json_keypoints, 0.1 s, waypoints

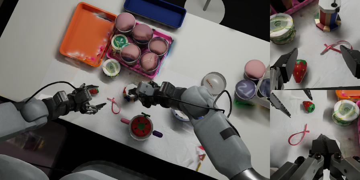R 362 143 104, 0 71 -70, 100 0 0, 3. L 312 245 63, 53 -48 -70, -68 -73 0, 67. Camera 141 41 1317, 19 7 -98, 36 -93 0
{"right": {"points": [361.3, 57.9, 188.9, 350.0, 143.0, 104.4, 373.2, 143.0, 104.4]}, "left": {"points": [249.2, 303.0, 147.6, 282.5, 213.1, 63.3, 341.8, 277.3, 63.6]}}

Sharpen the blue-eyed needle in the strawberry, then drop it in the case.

{"right": {"points": [360.8, 58.8, 176.3, 350.3, 144.5, 92.3, 370.3, 144.4, 92.1]}, "left": {"points": [243.3, 264.0, 140.7, 280.3, 171.1, 61.1, 339.4, 236.3, 61.1]}}
